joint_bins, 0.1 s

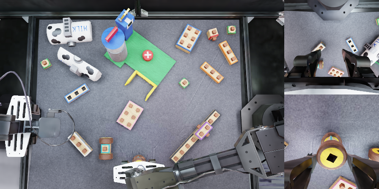R joints 18 29 -16 -2 74 -74, -148 1 79, -1 2 -100, -4 100 2, 51. L joints -5 -36 38 1 88 -4, -7 305 192, 0 -1 -100, 100 -1 0, 54. Camera 2 -9 844, 12 0 -99, 0 -100 0

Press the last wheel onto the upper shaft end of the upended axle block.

128 128 130 128 126 128 51 128 128 128 128 128 128 255
